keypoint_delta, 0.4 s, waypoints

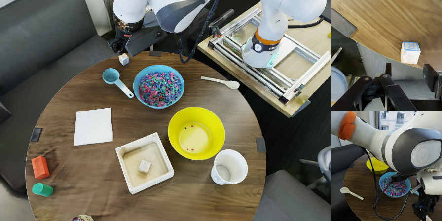R -139 601 574, -20 95 24, -77 0 -64, 50. Camera 677, 1 89 46, 100 -1 0

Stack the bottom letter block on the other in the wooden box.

R486509495500497505497497509
